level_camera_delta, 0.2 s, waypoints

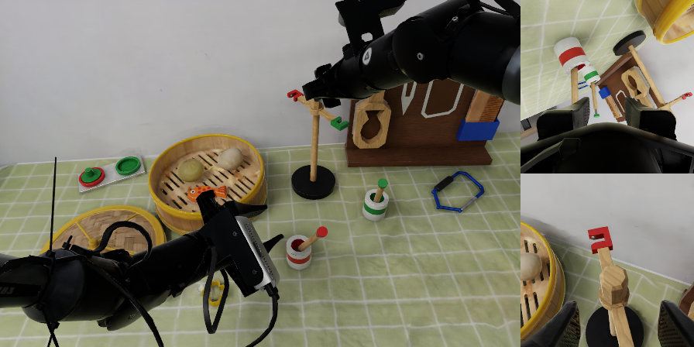R 87 300 482, -30 65 70, 92 -1 39, 42. L -20 424 328, 69 37 62, -44 -46 77, 41. Camera 539, -5 70 71, 100 7 0

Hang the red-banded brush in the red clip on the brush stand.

R500501500499501501499 L508510486501504498499
